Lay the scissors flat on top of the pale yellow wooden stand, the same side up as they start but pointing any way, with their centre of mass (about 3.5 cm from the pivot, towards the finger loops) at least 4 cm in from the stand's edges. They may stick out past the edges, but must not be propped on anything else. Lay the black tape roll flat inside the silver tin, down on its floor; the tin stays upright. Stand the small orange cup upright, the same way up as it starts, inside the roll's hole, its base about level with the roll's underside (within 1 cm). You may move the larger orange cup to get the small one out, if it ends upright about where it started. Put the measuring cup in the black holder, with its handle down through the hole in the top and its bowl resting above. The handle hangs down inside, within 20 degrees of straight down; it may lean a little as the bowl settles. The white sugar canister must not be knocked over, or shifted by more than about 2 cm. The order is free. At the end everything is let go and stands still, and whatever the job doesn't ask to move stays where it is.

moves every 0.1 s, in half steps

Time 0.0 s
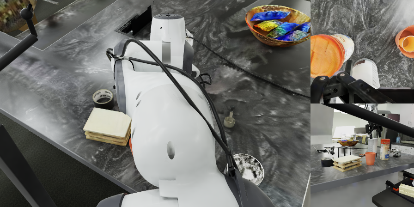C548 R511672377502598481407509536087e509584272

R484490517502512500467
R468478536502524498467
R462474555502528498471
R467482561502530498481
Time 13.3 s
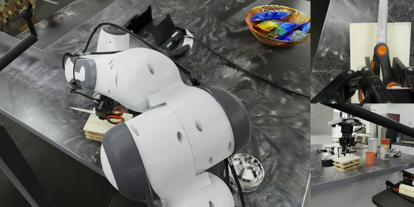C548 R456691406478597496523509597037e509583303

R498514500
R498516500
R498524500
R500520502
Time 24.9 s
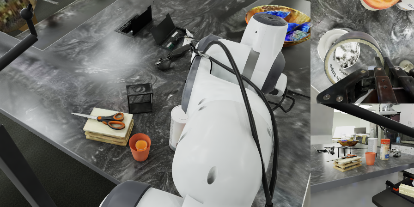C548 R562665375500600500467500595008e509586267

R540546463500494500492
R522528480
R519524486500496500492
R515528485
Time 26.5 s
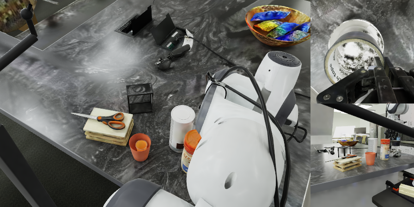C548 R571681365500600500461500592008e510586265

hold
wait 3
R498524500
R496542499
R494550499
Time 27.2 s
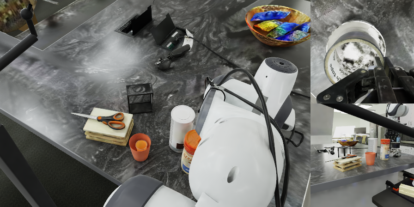C548 R571687365499600500461500592008e510586267

R498536500
R500524498
R502520498
R502518500
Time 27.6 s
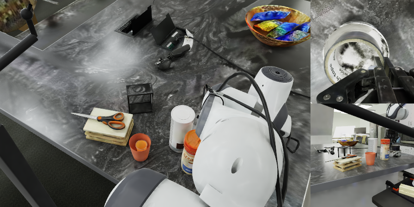C548 R571692365500600500461500592008e511585268

R500516502
R500514500
R500514500
R500512500
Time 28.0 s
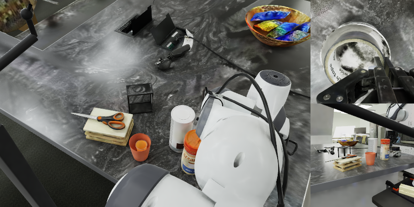C548 R571695365500600500461500592008e512585270

R500508500
R500504500500500500514
R502502500500500500514
R502502500500500500514
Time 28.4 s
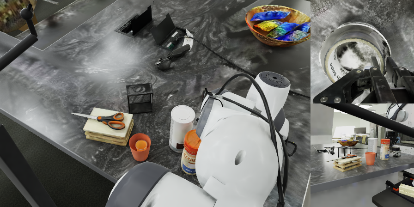C548 R571696365500600500461500592020e512585270

hold
hold
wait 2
R500476502500498498500
R499452504500496498500
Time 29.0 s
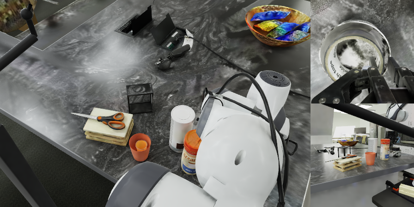C548 R571694366500600501460500592023e512584270

R499456526501484496535
R501482547501472496535
R503510564503468495531
R507510567503468495521
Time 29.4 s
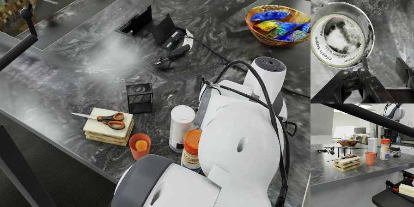C548 R572690375504600503443500582051e515583274

R504504562506468493512
R504504562505468495500
R503508564505468495500
R505508564505468495500
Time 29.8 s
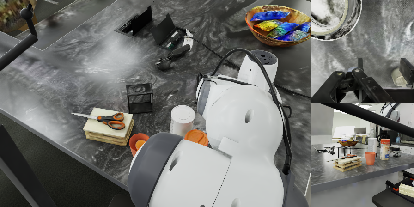C548 R573692388507599508424501566058e519582282

R503508566507466495500
R504510562507468497500
R503506537504482501500
R501506535504484501500
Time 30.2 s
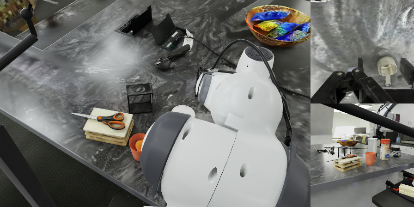C548 R574693399508599513413500550058e523581291

R499504535504480499500
R498508538504480499500
R499508524502490498500
R500504518504492501500
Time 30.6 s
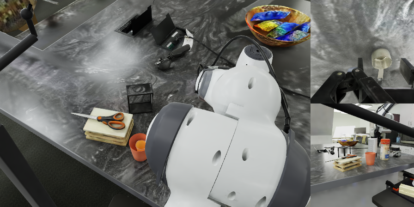C548 R574695404508598516408501540058e524582295

R499504516504490501500
R498508520502490500500
R498508518502492500500
R499506516502492500500
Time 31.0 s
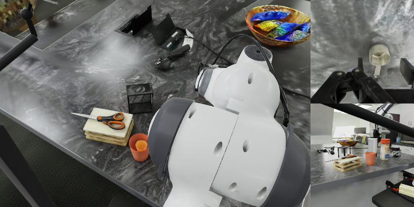C548 R575696408507598518406500533058e525582298

R499504514502492500500
R499506516502492500500
R497504514502494500500
R499502506
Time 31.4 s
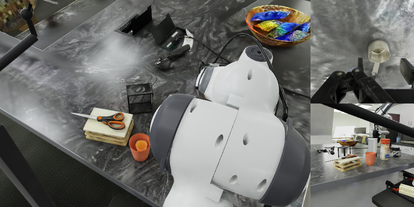C548 R575697410506598519404500529058e526582300

hold
hold
hold
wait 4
R499524506500510500500
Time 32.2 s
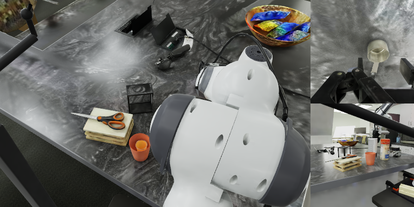C548 R574697410506598519405500530058e526582301

R498542512500516500500
R497544514500512498500
R502532513
R503520505
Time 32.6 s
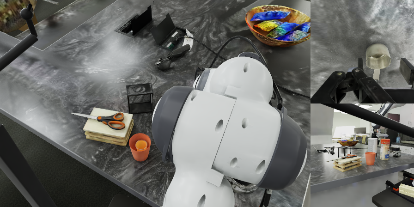C548 R574704412508598519407500537058e527583306

R505526505
R505526507
R503518507
R501510504
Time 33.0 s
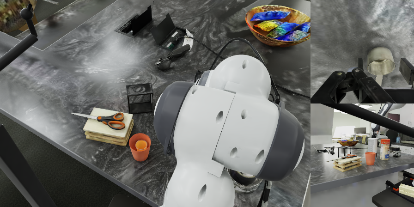C548 R574708413508598519407500537058e527584310

R501512504
R501516504
R501516506
R501510504500500500460
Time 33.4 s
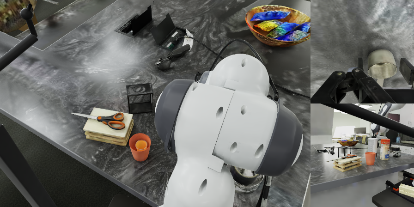C548 R575711413508598519407500537056e528584312

R501504504500500500460
R502502502500500500460
R502502502500500500460
R500502502500500500460
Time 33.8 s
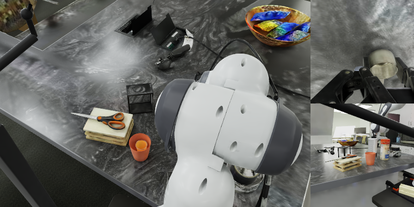C548 R575711413508598519407500537042e528584312

R502502502500500500460
R502488502500500500460
R502476502
R496452499493504503490
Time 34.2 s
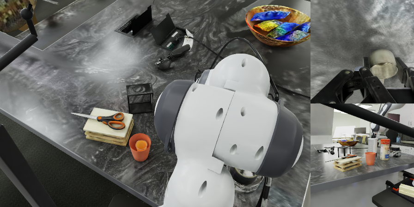C548 R575708414507598519407500538042e527584310

R490438498487508505490
R481438504482510507490
R472448508482510507490
R483478505489506504490
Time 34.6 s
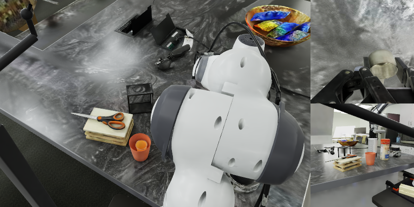C548 R570696414503600508410500543042e526583307

R497494504
R506506499
R502504500
hold
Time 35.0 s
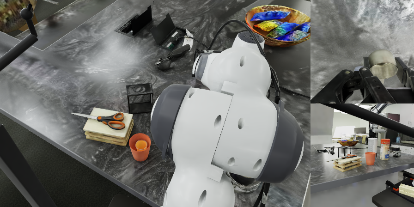C548 R570696414503600507410500544042e526583308

hold
R478486506491506504490
R457470512484510507490
R441458519480512510490
R443460517479514512490
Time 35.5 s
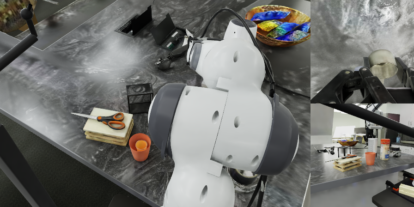C548 R561690416498600496414500550042e525584311

R447466511479514512490
R445460517479514512490
R444458515481514512490
R448456516481512514490
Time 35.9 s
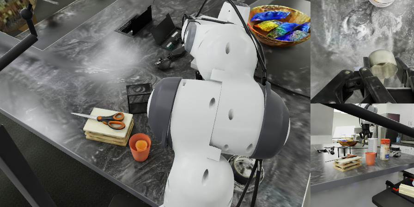C548 R549682418487598483419500559042e525586318

R451454512481512514490
R452452515481514514490
R452450515483514515490
R452450515483514515490
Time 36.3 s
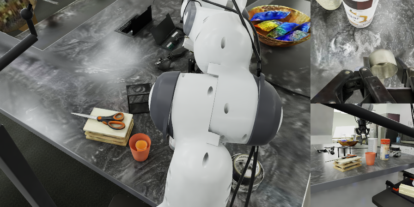C548 R539672420475593472426500567042e526589325

R450452514483514515490
R448456516483514515490
R445462517484514517490
R441464517484512517490
